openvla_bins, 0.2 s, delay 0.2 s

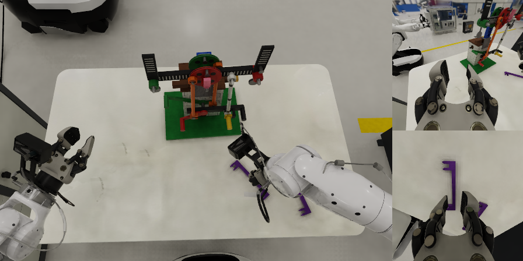R 176 126 853, -17 18 97, 77 -59 25, 28. L -267 13 685, 46 -80 39, 89 42 -19, 40. Camera 897, 0 -39 -92

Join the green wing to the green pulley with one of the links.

128 127 127 128 128 128 55 128 128 128 128 128 128 82
